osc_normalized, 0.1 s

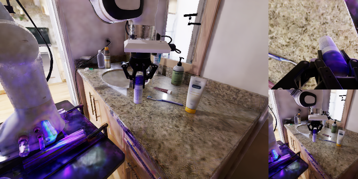R 316 -222 123, -3 0 -100, -74 67 2, 37. Camera -20 -506 325, 66 60 -45, 68 -73 2

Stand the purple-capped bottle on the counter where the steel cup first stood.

[-0.001, -0.002, -0.003, -0.004, 0.000, 0.001, 1.00]
